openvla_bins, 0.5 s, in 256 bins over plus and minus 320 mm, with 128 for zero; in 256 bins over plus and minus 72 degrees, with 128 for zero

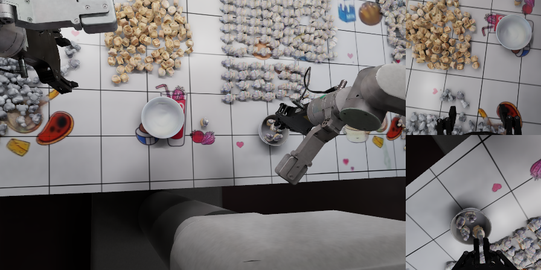R 179 -26 720, -30 12 95, -81 -55 -18, 7. L -237 -124 543, 13 3 99, 20 98 -5, 69. Camera 707, 30 -11 -95

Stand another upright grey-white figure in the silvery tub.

127 128 129 129 128 128 11 128 128 128 128 128 128 254
